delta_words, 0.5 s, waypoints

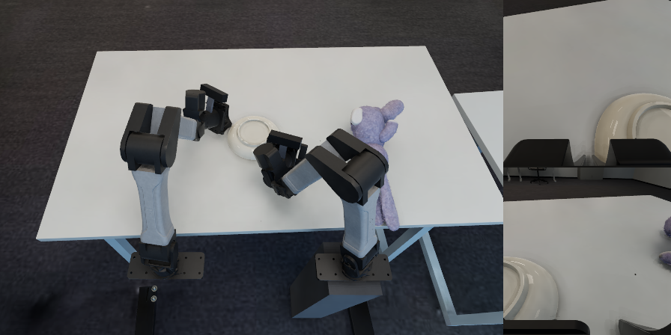R 134 835 549, 36 30 88, 93 -6 -35, 72. L -69 834 666, 59 49 65, 78 -13 -61, 7. Camera 846, 1 86 51, 100 -1 0

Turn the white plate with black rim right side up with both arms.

R left 34 up 66 away 8 tipaway 5 ccw 8 tipleft 4 open 2 L right 10 down 20 near 20 tipnear 5 cw 2 open 2
